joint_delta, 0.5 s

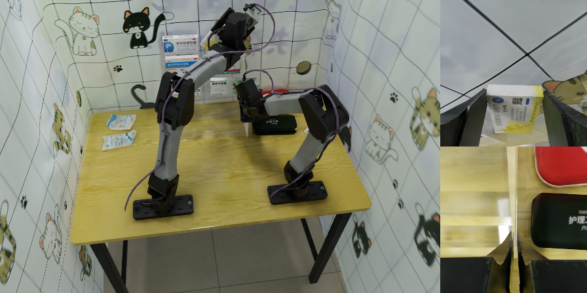R joints 31 78 40 -7 24 22, 318 -108 87, 76 -3 -65, -3 -100 1, 4. L joints -41 110 104 3 -36 37, 496 -45 368, 100 -8 -4, -8 -77 -63, 64. Camera -692 134 1069, 66 -9 -74, -13 -99 0

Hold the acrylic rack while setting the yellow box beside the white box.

R500500500500500500496 L488511506504488494508
